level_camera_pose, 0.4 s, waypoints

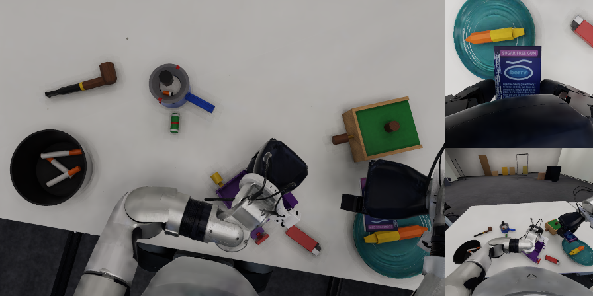R 263 619 -31, 22 95 -21, -98 21 -7, 49, tips -21 51 120, -23 115 120, -53 46 56. L 101 695 9, -4 99 -14, 80 12 59, 3, tips 4 79 120, 10 98 119, 51 52 62. Camera 751, 0 99 10, 100 0 0
R566655242522595479402521493049t500500500i500500500m500500500 L525674252496599486580512559003t500500500i500500500m500500500

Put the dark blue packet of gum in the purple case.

R566655242522595479402521493002 L525673252496599486580512559041t502492503i502507502
